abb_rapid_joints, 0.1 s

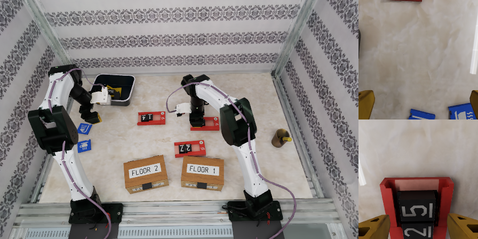R joints 27 134 115 -71 0 -62, 403 -103 43, -1 0 -100, 100 -2 -1, 50. L joints 10 120 111 -83 20 98, 399 324 131, 2 -33 -94, -100 -7 0, 87. Camera -167 -41 893, 56 2 -83, -1 -100 -3
T_ROB_R: MoveAbsJ [26.8,133.7,114.5,-71.4,-0.4,-61.9], vmax, fine, tool0;
T_ROB_R: g_MoveTo 49.9;
T_ROB_L: MoveAbsJ [10.5,120.5,111.4,-83.3,20.4,97.9], vmax, fine, tool0;
T_ROB_L: g_MoveTo 87.1;

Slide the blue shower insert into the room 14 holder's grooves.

T_ROB_R: MoveAbsJ [25.5,130.8,117.0,-73.7,-6.7,-62.2], vmax, fine, tool0;
T_ROB_R: g_MoveTo 53.6;
T_ROB_L: MoveAbsJ [14.7,121.5,112.6,-82.8,12.8,105.6], vmax, fine, tool0;
T_ROB_L: g_MoveTo 89.6;
